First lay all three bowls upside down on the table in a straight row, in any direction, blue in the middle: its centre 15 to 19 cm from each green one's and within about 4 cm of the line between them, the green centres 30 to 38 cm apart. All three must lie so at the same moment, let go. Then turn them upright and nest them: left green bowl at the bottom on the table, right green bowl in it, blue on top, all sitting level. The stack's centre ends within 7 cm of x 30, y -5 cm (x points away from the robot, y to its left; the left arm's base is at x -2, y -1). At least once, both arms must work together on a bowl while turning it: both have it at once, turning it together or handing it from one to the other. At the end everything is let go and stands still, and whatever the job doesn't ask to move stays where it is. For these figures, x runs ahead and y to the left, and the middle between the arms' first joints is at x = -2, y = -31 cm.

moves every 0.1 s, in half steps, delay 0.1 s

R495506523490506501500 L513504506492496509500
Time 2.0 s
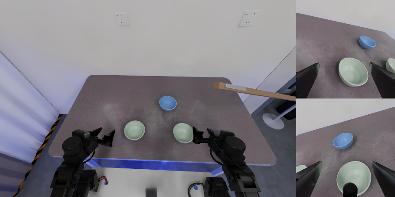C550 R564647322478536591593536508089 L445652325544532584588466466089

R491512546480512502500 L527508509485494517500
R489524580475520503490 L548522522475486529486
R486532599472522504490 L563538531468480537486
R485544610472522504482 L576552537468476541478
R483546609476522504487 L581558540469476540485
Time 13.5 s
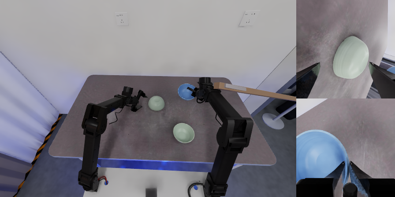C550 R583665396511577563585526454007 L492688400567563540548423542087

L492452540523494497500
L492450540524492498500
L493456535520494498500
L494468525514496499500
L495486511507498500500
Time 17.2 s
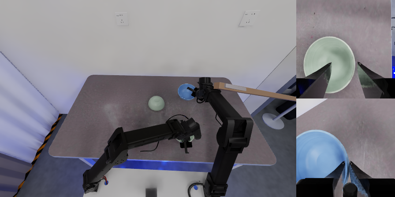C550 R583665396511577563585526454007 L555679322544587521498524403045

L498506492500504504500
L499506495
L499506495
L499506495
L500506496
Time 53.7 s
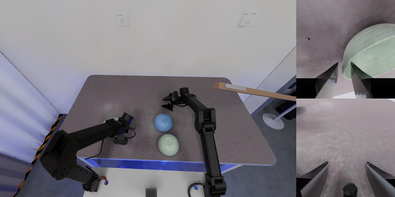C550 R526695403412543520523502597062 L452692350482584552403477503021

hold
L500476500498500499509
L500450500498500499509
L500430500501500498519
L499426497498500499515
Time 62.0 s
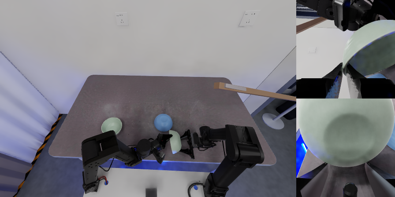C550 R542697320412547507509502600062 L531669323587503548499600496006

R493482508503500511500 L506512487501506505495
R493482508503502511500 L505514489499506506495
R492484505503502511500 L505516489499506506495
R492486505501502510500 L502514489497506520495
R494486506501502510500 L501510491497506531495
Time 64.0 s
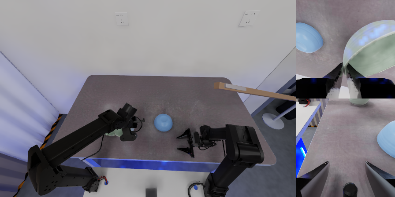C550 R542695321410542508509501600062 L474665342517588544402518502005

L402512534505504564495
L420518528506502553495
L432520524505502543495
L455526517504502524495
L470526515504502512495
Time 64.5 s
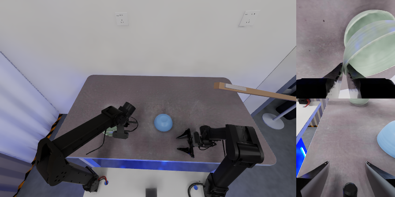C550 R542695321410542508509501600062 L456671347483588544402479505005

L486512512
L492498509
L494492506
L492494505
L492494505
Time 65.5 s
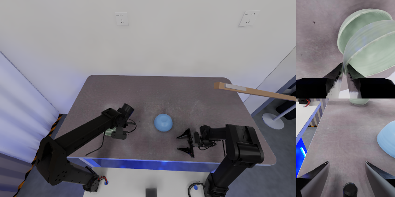C550 R542695321410542508509501600062 L453674349481587546403476505005

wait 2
L500518507504500500495
L499536513510500503495
L498552511510500503495
L500552507506500501495
L504538505
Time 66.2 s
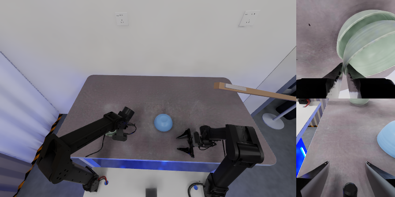C550 R542695321410542508509501600062 L452681350478584549404473504005

L505524503
L503512502
L502506501
L501504498500502500517
L501504498500502500517
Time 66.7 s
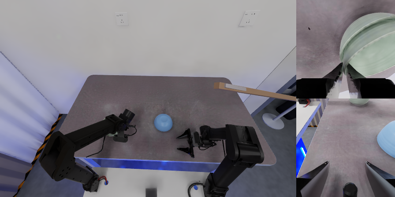C550 R542695321410542508509501600062 L453685351479584550404474503007

L501504498500500500513
L502504497
L502504497
L502504497
hold
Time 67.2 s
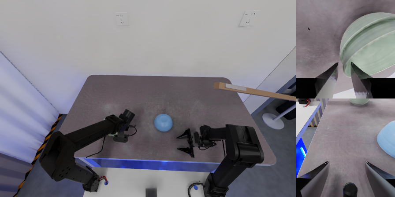C550 R542695321410542508509501600062 L453685351479584551404473504021

L500476500500500500509
L500450500500500500509
L502428501501500498519
L499424497500500500515
L499454495497500501508
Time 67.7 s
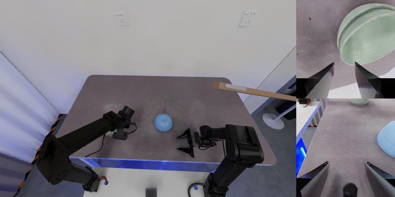C550 R542695321410542508509501600062 L453676352480583552403474503039

L497484493
L498500496
hold
hold
hold
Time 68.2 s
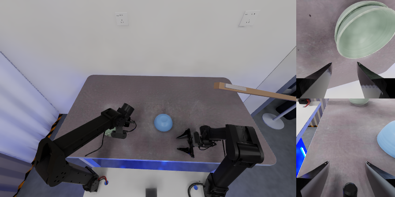C550 R542695321410542508509501600062 L453672351479584551404474504043

hold
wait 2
L507502500496492491500
L513502498490484482500
L524504498484470469500
L530508497480462460500
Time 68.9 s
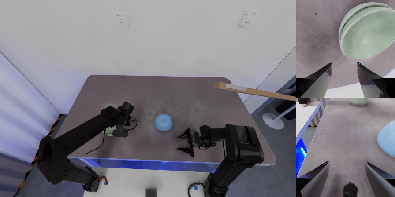C550 R542695321410542508509501600062 L454671351482587546402481498043

L535512496478458456508
L541514494476456455508
L545516495477456453511
L547516496477456453507
L549516497477456453509
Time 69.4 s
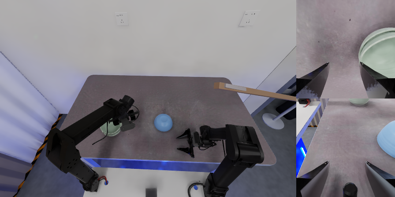C550 R542695321410542508509501600062 L463674352501596529406511467055

L553518497477456453506
L557520499477456453510
L559520503478456452507
L559522503478456452510
L560524501478456452507
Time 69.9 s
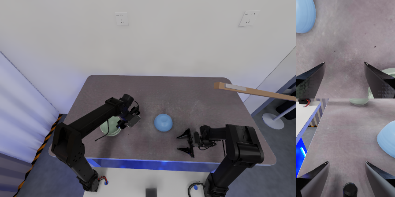C550 R542695321410542508509501600062 L474679351527595517431531435069

L562524502478456452510
L562522505476456450506
L563522508476456450509
L563522508478454452507
R504498524 L563522508479454450505
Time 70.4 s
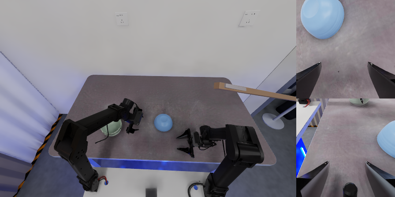C550 R542695321410542508509501600062 L486686352553583515470535411084

R509498547 L566520507479456450500
R514494581 L565520509480456448500
R520492599 L565520509480456448500
R518494609 L562518510480456448500
R515498607 L561514511482456449500
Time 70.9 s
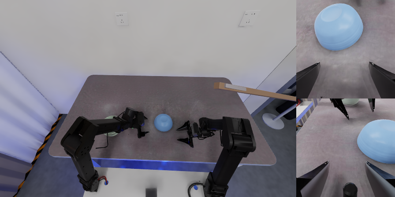C550 R545694338410542508509500600062 L499694352572565525514522403086

R504504594 L552510511484462453500
R494510579 L544508513487464459500
R487514555 L530502511491472469500
R486514538 L521496508496480476500
R490508520 L510492506499488486500
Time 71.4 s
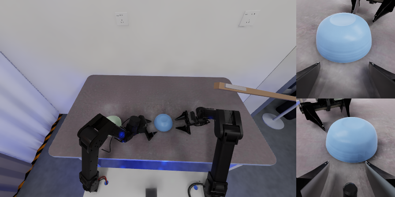C550 R545696357410542508509501600062 L508699353580547538543501410086

R495502509 L504492505501494494500
R500500504 L502494504
R500500504 L502496501
R500500504 L502496501
R500500504 L502494501
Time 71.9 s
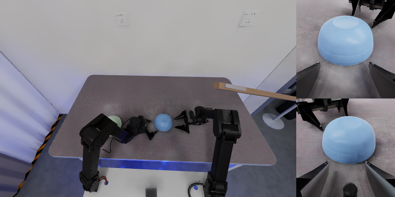C550 R544697358410542508509501600062 L509699353580545541546499411086

L502496501
hold
hold
hold
hold
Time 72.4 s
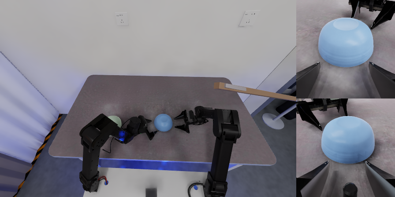C550 R544697359410542508510501600062 L509698353580544541546500411086

R478506505 L526506495
R457514513 L552514492
R456512511 L549510492
R471506506 L530506497
R474504496 L530500481498510496500
R476504493 L530498474499516497500
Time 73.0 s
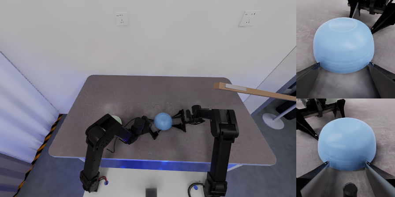C550 R540698362410542511512501599062 L514700356576544548552502415087

R477504491 L531494468503522499500
R478504489 L531492465506524501500
R477504488 L531488465518530509500
R477502488 L531484465527536514500
R477502488 L532482463534542518500
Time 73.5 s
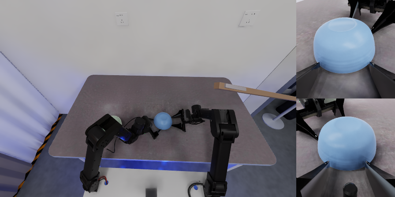C550 R540698362410542511513501599062 L514699357575544550551510414088

R477502488498494499500 L533478461536544517500
R475500487498494499500 L536478461536546517500
R473500486498494499500 L538480460536546517500
R473500486499494502500 L538482460536548517500
R472500488499492502500 L538484460536548517500
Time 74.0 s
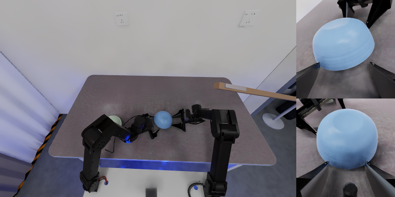C550 R540698363411543512514501599062 L513695358573544552535541416088

R473500486499492502500 L538490460536550517500
R472498485498492503500 L537496459536550517500
R470496484500492504500 L538494460536548515494
R470494484499492506500 L540492461535546512494
R469492486499492506500 L544484466534544509480
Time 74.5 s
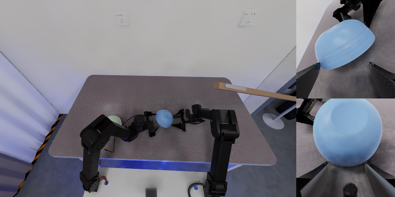C550 R540698363411545512514501599062 L514690361575538554514571431085

R469488486499490506500 L546474470536544506482
R471484487500492507500 L548472471535542505473
R474480489501492510500 L546476474534534506481
R479478492503494511500 L541480478533528508472
R483474494503494511500 L536484482535522507481
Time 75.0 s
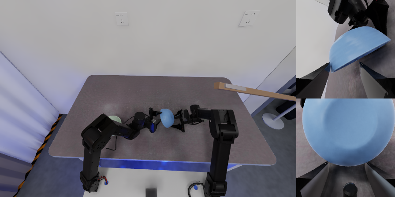C550 R538699361412547510512503599062 L522677362584520550502591459047

R485472498503496511500 L530488485537518508474
R488472500505496510500 L526490488538516507483
R492470502505498510500 L523488488538512507481
R495470501505498510500 L521488489537510504488
R495472501505498510500 L513498489523508505487
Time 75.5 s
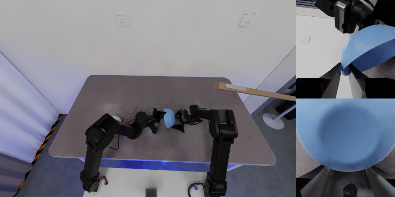C550 R537699360412546508511503599062 L527670362587506548498600491010

R496476502504498509500 L508510491507506504493
R495478504505498508500 L505514491500504504495
R495480501504498509500 L504516493498504503495
R495482501504500509500 L504516493495504504495
R495482501502500508500 L502502492497504517495
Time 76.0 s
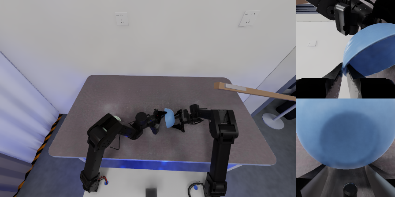C550 R537698360411545508510502599062 L528668362588501547498600500006

R495484501502500508500 L500488493496504530495
R502474492 L482474491497504547495
R514472485 L467468489497504559495
R521470477499500495500 L445464490499502563495
R524478472496500491500 L429464494504502563495
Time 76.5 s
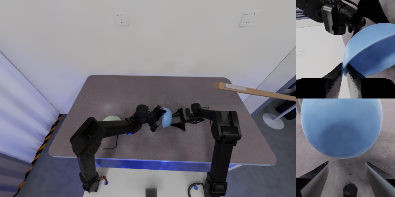C550 R537689359408539509510500600062 L525662359585529544469595499006

R523482470496500491500 L413472494504500563495
R522482471496500491500 L402478492504500563495
R517498480496500491500 L392484488504500563495
R510512487496500491500 L385486489504502563495
R507520492498500492500 L380492486505502564495
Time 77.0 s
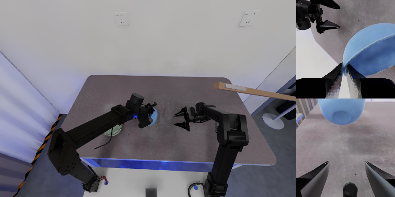C550 R540682355408539509510501599062 L504656357562565544428569500006

R506518494498500492500 L378496485505502564495
R505518496498500492500 L378502485504502563495
R505518496498500492500 L379504487505502561495
R505516496498500492500 L383508488507504562495
R504512498500500493500 L388510488505504564495
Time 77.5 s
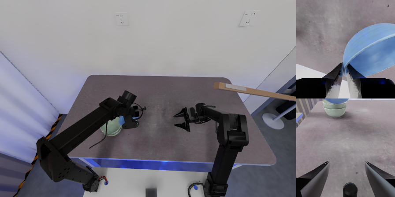C550 R541683354409540509510501599062 L478657352525587544404527502006

R503508499 L397516492505502564495
L404524493505502564495
L420528493506502553495
L436530494504502540495
L458528500505502522495
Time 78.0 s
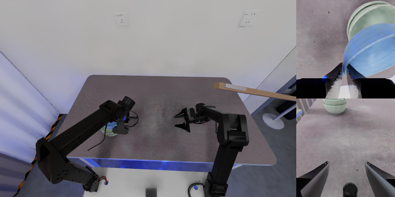C550 R541684354410542509510501599062 L458664349486589544402483505006

L474526505505502510495
L486510508505500503495
L492496509
L493490508
L494490506
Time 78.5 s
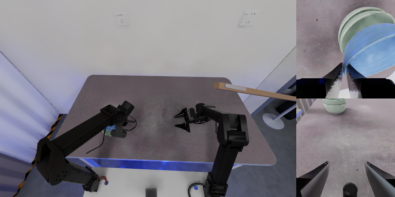C550 R541684354410542509510501599062 L454669349482588544403477506006

L494490506
L492490505
L494492506
L495494504
hold
hold
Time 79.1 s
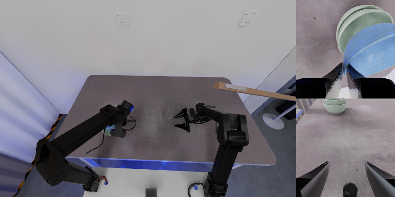C550 R541684354410542509510501599062 L453669349481587545403476505006

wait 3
L499518502508500502495
L496536502514500504495
L497548501511500505495
L501548503508500502495
L502536504
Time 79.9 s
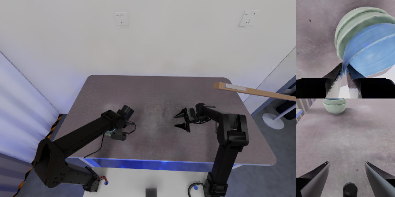C550 R541684354410542509510501599062 L452675349478584551404473503006

L503526502
L502512501
L501508498
L501506498500500500517
L501504498500500500517
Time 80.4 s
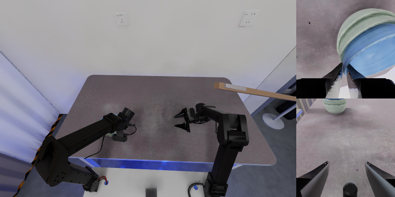C550 R541684354410542509510501599062 L452679350479583552404473503007

L500504496500500500512
L501506494
L502506497
hold
L501476498498500499509
